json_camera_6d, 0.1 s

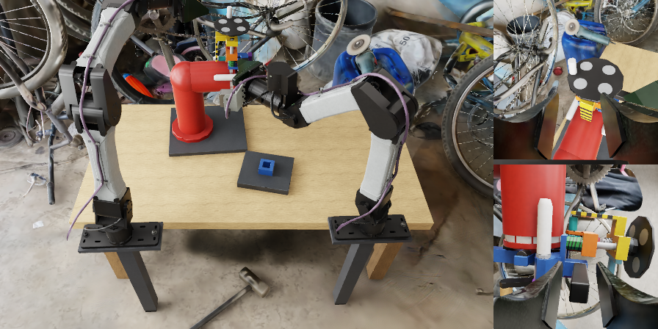R -18 -268 1155, -72 -49 49, -5 -67 -74, 40. L -122 -423 1076, 87 -28 41, 47 71 -53, 49. Camera 1402, 0 -66 -75
{"right": {"position": [-0.018, -0.268, 1.155], "rotation": [-0.689, 0.558, -0.463, -0.048, -0.672, -0.739], "gripper": 0.040}, "left": {"position": [-0.122, -0.423, 1.076], "rotation": [0.139, -0.649, -0.748, 0.472, 0.707, -0.526], "gripper": 0.049}}

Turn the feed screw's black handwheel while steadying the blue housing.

{"right": {"position": [-0.016, -0.270, 1.156], "rotation": [-0.695, 0.554, -0.459, -0.043, -0.669, -0.742], "gripper": 0.040}, "left": {"position": [-0.122, -0.423, 1.076], "rotation": [0.139, -0.651, -0.746, 0.472, 0.706, -0.528], "gripper": 0.050}}
